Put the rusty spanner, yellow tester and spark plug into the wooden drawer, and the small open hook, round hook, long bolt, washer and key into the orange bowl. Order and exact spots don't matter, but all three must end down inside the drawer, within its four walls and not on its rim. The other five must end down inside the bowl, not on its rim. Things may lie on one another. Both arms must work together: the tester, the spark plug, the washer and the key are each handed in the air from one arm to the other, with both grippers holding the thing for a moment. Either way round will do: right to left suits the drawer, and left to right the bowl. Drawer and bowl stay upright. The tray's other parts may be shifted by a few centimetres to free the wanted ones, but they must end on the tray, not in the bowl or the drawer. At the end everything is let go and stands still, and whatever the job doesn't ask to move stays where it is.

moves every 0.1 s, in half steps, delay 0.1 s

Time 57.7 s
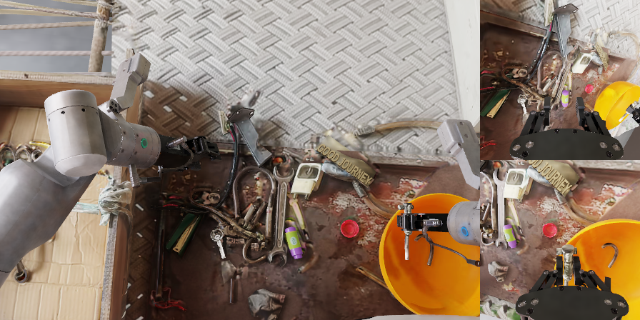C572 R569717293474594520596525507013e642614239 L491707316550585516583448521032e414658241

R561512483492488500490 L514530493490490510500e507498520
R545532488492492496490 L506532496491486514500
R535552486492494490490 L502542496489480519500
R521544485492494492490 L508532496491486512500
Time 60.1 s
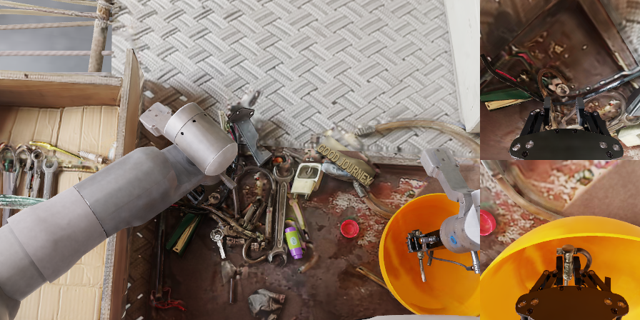C572 R581744288489599504599510512013e635625250 L492739312500600500571500570032e432656262

hold
hold
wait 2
R500500500500500500514 L502504500502500500493
R500500500500500500513 L502510502502500500493
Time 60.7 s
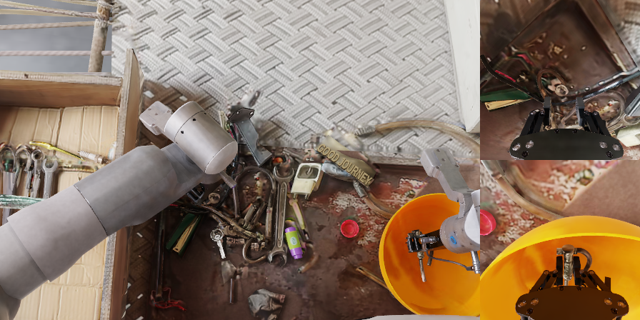C572 R581744288489599504599510512013e635625250 L492738312500600500571500570032e432656263

R500500500500500500510 L502514502500500500495
L500516500
L500512500
L500514500
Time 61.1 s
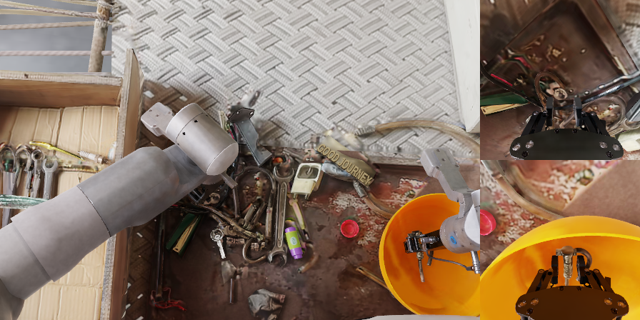C572 R581744288489599504599510512024e635625250 L492741312500600500571500571026e433657263

L502516500
L502514498
L502512498
L500514498
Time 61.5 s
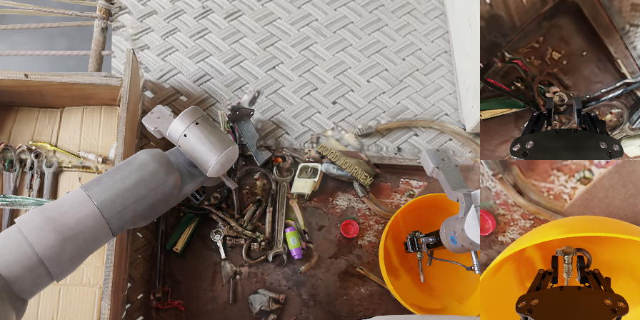C572 R581744288489599504599510512024e635625250 L492743313500600500571500571026e434657262

L500514498
L500510496
L500506494e501510488
L498504492e497510486
